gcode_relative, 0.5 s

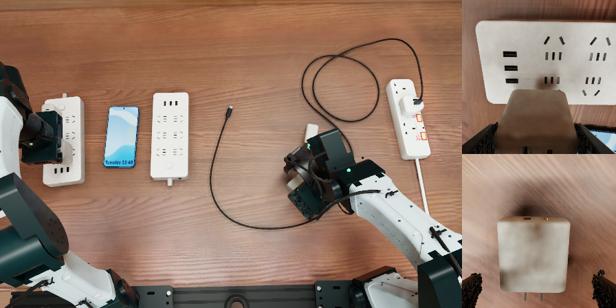R 230 -157 36, 15 13 -98, 64 -76 0, 75. L 321 392 98, 2 1 -100, 100 9 2, 47. Camera 47 29 905, 30 -1 -95, -3 -100 0

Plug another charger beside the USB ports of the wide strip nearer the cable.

T1 G91 G1 X0.7 Y0.9 Z-7.7 A0.4 B-0.1 C-0.1 S75.8
T2 G91 G1 X-1.0 Y0.8 Z-9.2 A-0.7 B1.3 C0.4 S4.0
